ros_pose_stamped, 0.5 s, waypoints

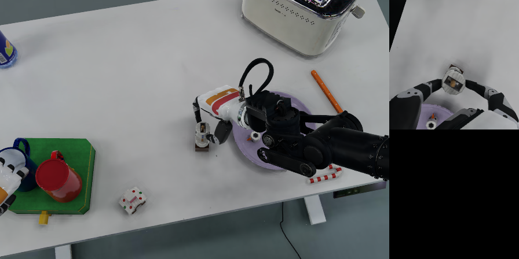R 480 -71 98, -14 35 -93, 94 35 -1, 30, tips -8 105 204, -9 159 209, -16 119 145, -37 124 145, -55 128 144. L 392 307 183, 25 -1 -97, 73 -65 20, 33, tips -16 117 185, -11 178 186, 1 134 131, 21 141 129, 39 150 128. Camera 148 9 948, 37 -7 -93, -18 -98 0
right_pose: {position: {x: 0.4799, y: -0.0705, z: 0.0977}, orientation: {x: -0.559, y: -0.806, z: -0.106, w: 0.159}}
right_gripper: {position: 0.0300}
right_thumb: {thumb_x: -0.0076, thumb_y: 0.1053, thumb_z: 0.2043}
right_index: {index_x: -0.0089, index_y: 0.1588, index_z: 0.2086}
right_middle: {middle_x: -0.0161, middle_y: 0.1189, middle_z: 0.1446}
right_ring: {ring_x: -0.0365, ring_y: 0.1235, ring_z: 0.1448}
right_little: {little_x: -0.0549, little_y: 0.1281, little_z: 0.1442}
left_pose: {position: {x: 0.3923, y: 0.3073, z: 0.1832}, orientation: {x: 0.902, y: 0.412, z: 0.113, w: 0.059}}
left_gripper: {position: 0.0332}
left_thumb: {thumb_x: -0.0162, thumb_y: 0.1170, thumb_z: 0.1849}
left_index: {index_x: -0.0114, index_y: 0.1783, index_z: 0.1857}
left_middle: {middle_x: 0.0012, middle_y: 0.1342, middle_z: 0.1311}
left_ring: {ring_x: 0.0207, ring_y: 0.1410, ring_z: 0.1294}
left_little: {little_x: 0.0386, little_y: 0.1498, little_z: 0.1282}

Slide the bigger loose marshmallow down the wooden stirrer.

right_pose: {position: {x: 0.4788, y: -0.0690, z: 0.0780}, orientation: {x: -0.557, y: -0.808, z: -0.106, w: 0.161}}
right_gripper: {position: 0.0000}
right_thumb: {thumb_x: -0.0075, thumb_y: 0.1050, thumb_z: 0.2044}
right_index: {index_x: -0.0089, index_y: 0.1589, index_z: 0.2086}
right_middle: {middle_x: -0.0161, middle_y: 0.1190, middle_z: 0.1445}
left_pose: {position: {x: 0.3922, y: 0.3068, z: 0.1832}, orientation: {x: 0.905, y: 0.406, z: 0.115, w: 0.056}}
left_gripper: {position: 0.0375}
left_thumb: {thumb_x: -0.0162, thumb_y: 0.1186, thumb_z: 0.1847}
left_index: {index_x: -0.0113, index_y: 0.1778, index_z: 0.1855}
